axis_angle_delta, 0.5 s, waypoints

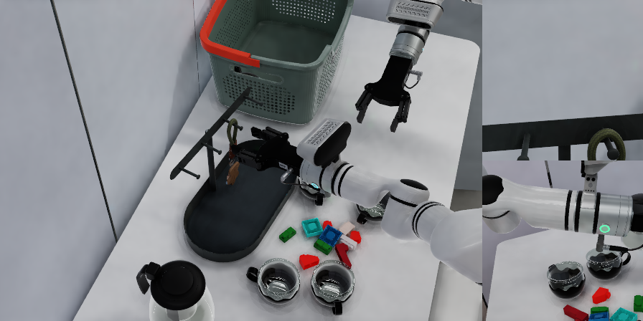R 319 -71 160, 10 92 -38, 97 -17 -15, 58. L 532 60 154, 92 -32 -24, -33 -94 -1, 45. Camera 271 814 1060, 22 -60 -77, -94 -34 0

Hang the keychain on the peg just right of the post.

right position: 0.0 0.0 0.0
left position: -2.3 1.2 0.8; rotation: -0.23 0.43 0.87 0.6; gripper: 4.6
